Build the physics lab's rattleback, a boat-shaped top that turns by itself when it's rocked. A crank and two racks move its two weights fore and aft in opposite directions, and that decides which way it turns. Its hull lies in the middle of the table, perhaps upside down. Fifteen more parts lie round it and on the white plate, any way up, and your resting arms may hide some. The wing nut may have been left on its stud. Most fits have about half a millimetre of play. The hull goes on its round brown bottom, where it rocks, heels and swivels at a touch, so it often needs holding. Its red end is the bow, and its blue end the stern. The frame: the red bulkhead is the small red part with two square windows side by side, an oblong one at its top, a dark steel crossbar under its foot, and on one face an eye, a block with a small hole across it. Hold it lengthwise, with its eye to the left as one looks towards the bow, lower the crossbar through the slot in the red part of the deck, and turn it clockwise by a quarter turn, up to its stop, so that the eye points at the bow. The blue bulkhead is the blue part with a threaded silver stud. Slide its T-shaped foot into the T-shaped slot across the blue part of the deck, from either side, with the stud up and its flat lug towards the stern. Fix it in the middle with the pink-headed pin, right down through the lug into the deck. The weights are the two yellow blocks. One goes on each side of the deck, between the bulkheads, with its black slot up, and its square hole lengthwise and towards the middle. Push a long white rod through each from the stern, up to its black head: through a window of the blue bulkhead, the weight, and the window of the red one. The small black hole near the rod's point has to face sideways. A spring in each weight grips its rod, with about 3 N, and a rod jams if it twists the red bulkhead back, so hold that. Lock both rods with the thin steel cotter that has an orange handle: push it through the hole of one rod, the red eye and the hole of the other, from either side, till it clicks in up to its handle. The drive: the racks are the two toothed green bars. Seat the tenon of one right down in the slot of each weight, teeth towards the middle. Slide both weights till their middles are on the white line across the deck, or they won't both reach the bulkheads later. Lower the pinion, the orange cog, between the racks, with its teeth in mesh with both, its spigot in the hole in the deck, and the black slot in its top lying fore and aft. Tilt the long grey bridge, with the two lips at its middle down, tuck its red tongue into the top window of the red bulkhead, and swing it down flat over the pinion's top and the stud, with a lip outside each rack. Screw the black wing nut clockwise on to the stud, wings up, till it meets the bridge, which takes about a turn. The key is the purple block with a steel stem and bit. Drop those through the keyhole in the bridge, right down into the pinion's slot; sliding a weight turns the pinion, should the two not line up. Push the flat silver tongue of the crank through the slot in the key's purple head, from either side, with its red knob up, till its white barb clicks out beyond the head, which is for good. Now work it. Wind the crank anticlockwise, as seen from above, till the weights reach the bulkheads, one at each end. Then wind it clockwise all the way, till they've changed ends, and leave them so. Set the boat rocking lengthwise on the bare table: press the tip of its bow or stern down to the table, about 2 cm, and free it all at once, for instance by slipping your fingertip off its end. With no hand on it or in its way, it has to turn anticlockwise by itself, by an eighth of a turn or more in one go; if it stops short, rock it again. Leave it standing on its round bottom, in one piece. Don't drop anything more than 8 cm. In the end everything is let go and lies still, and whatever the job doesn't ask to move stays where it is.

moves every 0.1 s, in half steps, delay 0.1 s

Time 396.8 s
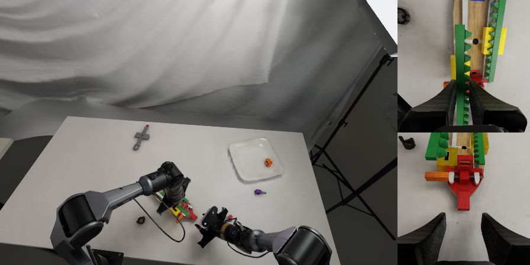C551 R509721315441568544561500580044 L484705327498600501560501580016

R480504514 L497524504
R482504513 L499522503
R484504512 L499522503
R484506512 L496522502
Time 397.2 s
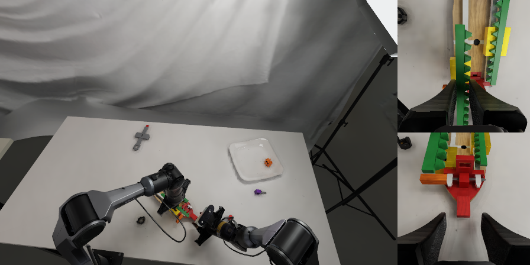C551 R506724317441568544561501579044 L484708327497600501560501580016

R487500511 L496518502
R487500511 L496516502
R487502511 L496518502
R486504512 L496520502
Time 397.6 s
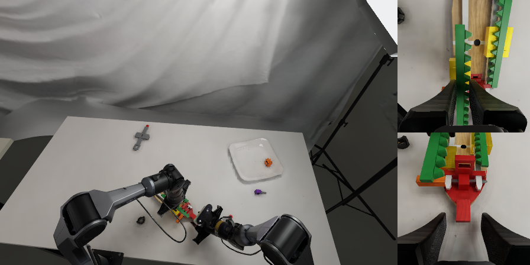C551 R505725319441568544561501579044 L484710327497600501560501580016

R485504510 L496520502
R490500507 L496514502
R494496505 L496510502
R495494504 L496508502
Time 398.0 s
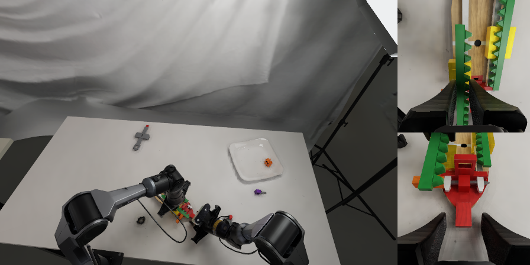C551 R503727320441568544561501580044 L484712327497600501560501580016

R495494504 L496508502
R495494504 L496508502
R497494504 L496506502
R498496501 L496504502
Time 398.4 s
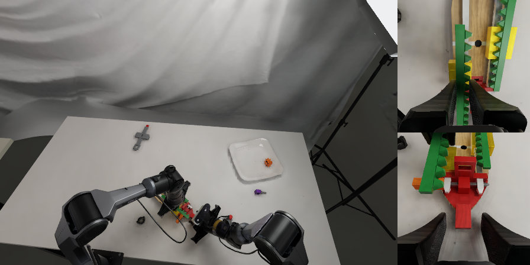C551 R503727320441567545560500580044 L484712327498600501560501580016

hold
hold
hold
hold
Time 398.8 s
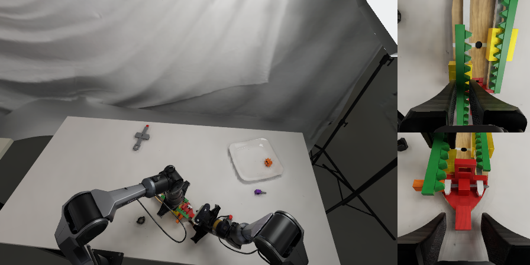C551 R503726320440566545560500580044 L484713327498600501560501580016

R500500500500500500463
R500500500500500500462
R500500500500500500476
R500500500500500500489
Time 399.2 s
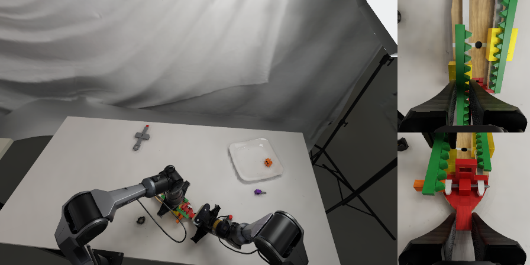C551 R502726320440566545560500580018 L484713327498600501560501580016

R500500500500500500489
R500500500500500500489
hold
hold
hold
hold
L504500498
L505500496
L505500496
L504500498
L504498498
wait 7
L504500500
hold
hold
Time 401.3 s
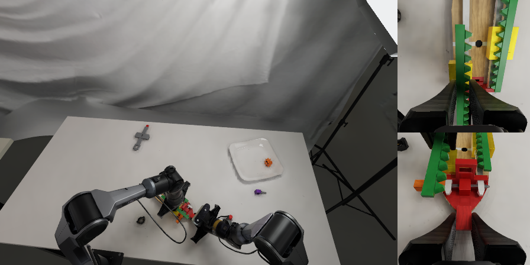C551 R502726320440566545560500580018 L484713327498600501560501580016

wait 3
L497502504
L496502506499498503490
L496504506
L497504504
L496506502
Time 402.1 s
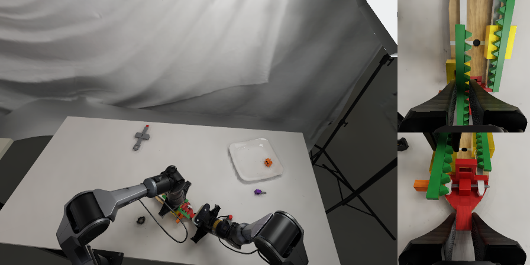C551 R502726320440566545560500580018 L485713327498600501560500580016

L496506500
L496506500
L496506500
L493506499
L493508499
L492508497
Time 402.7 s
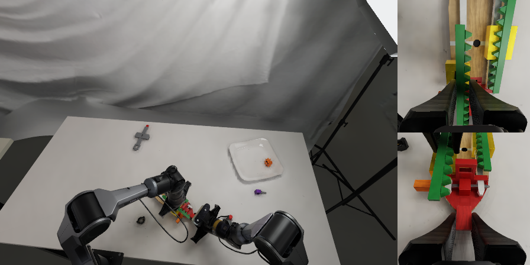C551 R502726320440566545560500580018 L485714327497600501560501580016

L491510495
L489516496
L489520496
L490522498
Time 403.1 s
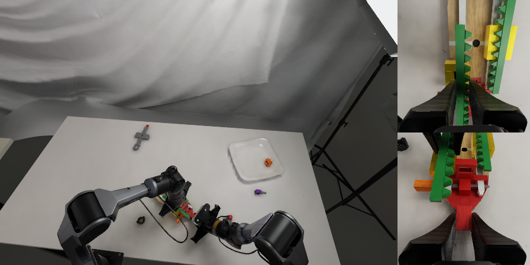C551 R502726320440566545560500580018 L485714327498600501560500580016

L492526497
L492530497
L500500500500500500490
L500500500
hold
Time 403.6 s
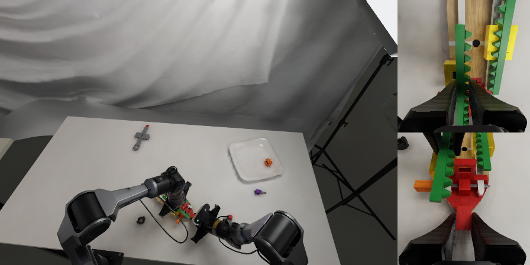C551 R502726320440566545560499580018 L485715327498600502560500580016

hold
L495494498
L489486496
L491486495
L492488497
L492488497
L494490496
L494490496
L494490496
L494492496
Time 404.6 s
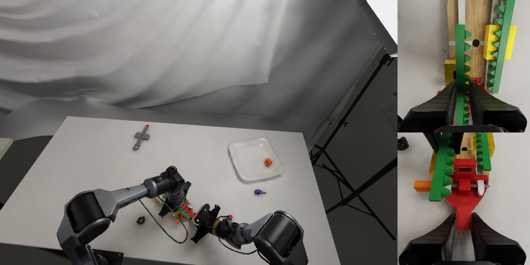C551 R502726320440566545560500580018 L485714327498600502560500580016

L495496498
L496498497
hold
hold
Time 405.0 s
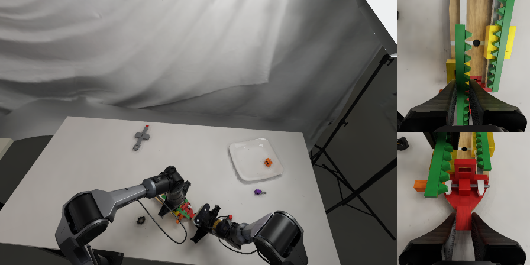C551 R502726320440566545560500580018 L484713327498600502560500580016

hold
hold
L496502497
L496502495500496500490
L497502495
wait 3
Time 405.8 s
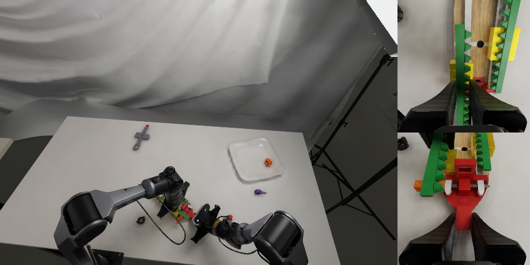C551 R502726320440566545560500580018 L483713326498600501558500581016

hold
hold
hold
hold
hold
L502500504
L500500504
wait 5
L502500504
L503500505498500501490
L503500505
L504500505
L503504501
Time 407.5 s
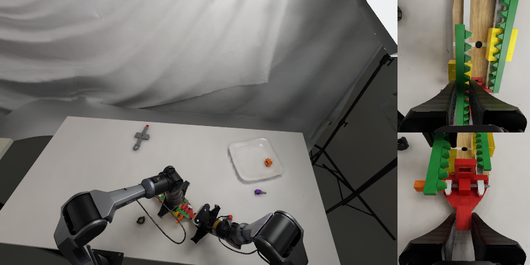C551 R502726320440566545560500580018 L484712327498600502558499582016

L502504499
L500504500
L500504500
L500504500
hold
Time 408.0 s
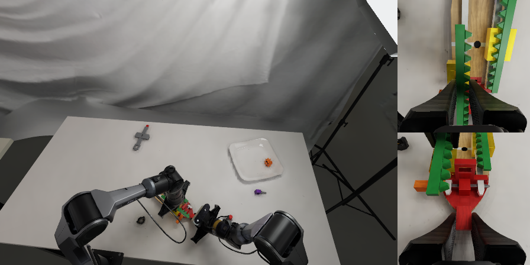C551 R502726320440566545560500580018 L484713327498600502558500582016

hold
hold
hold
hold
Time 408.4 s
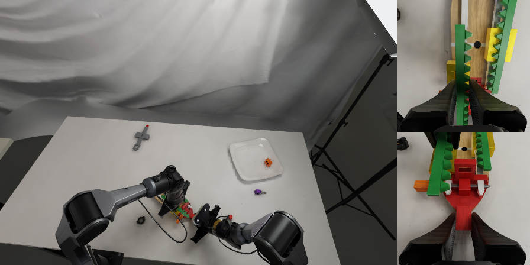C551 R502726320440566545560500580018 L484713327498600501558500582016

hold
L501502497
L500502496502502499490
L499504494
L498506492504502498490
L499506494
L500506496
L504502498
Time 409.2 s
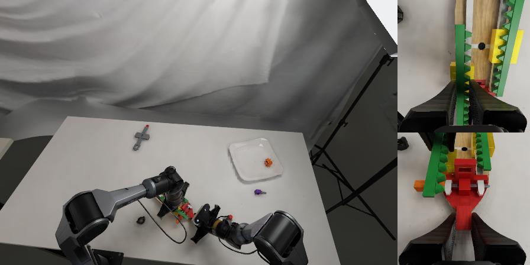C551 R502726320440566545560500580018 L483714326497600501558501581016

L501504497
L501504497
L501504497
L501504497
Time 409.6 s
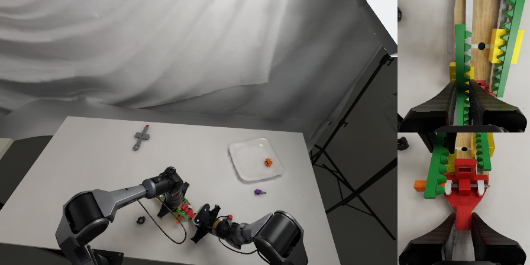C551 R502726320440566545560500580018 L483715326497600501558501581016

L501504497
L501506497
L498506496
L498512496
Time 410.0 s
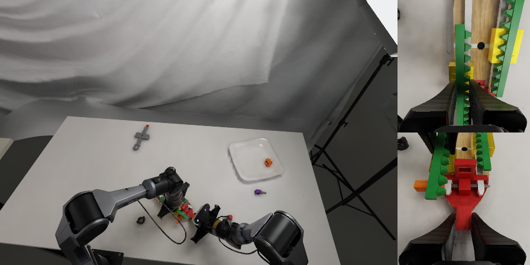C551 R502726320440566545560500580018 L483715327498600501558500581016

L498516496
L496518497
L496520497
L497524499
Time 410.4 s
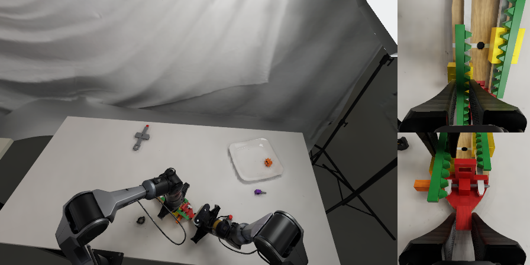C551 R502726320440566545560500580018 L484716327499600502558499581016

L497524499
L497518499
L496512497
L498508496
